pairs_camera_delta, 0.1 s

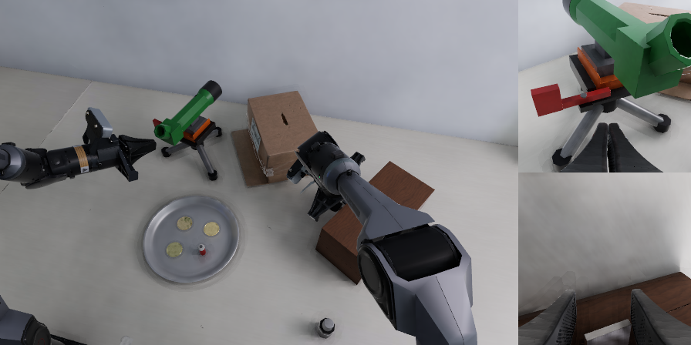R 185 56 765, 40 41 82, 63 -77 8, 38. L -244 -61 770, 77 -24 60, 59 64 -49, 0. Camera 688, 0 -60 -80

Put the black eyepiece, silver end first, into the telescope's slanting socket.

R: position x=+2 y=-2 z=-4 rotation rx=+0.1 ry=+0.6 rz=+1.4 grip=+1
